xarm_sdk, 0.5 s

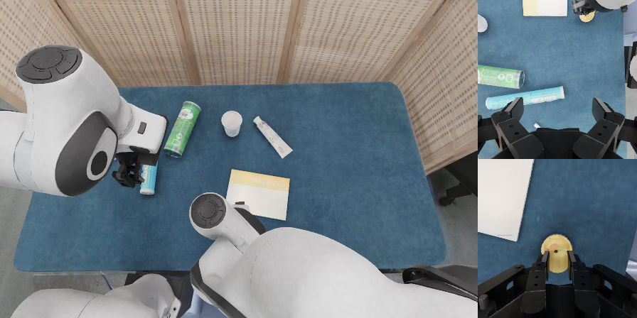R 231 75 59, 0 0 -100, -97 -24 0, 21. L 331 249 320, 0 2 -100, -100 3 0, 85. Camera 158 1 878, 35 6 -93, 15 -99 -1
right.set_servo_cartesian([230.9, 75.0, 58.7, 180.0, 0.1, -75.8])
right.set_gripper_position(215)
left.set_servo_cartesian([331.3, 249.4, 319.7, -180.0, 0.9, -91.5])
left.set_gripper_position(850)

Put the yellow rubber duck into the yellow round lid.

right.set_servo_cartesian([232.5, 75.4, 41.4, 180.1, 0.1, -75.9])
right.set_gripper_position(0)
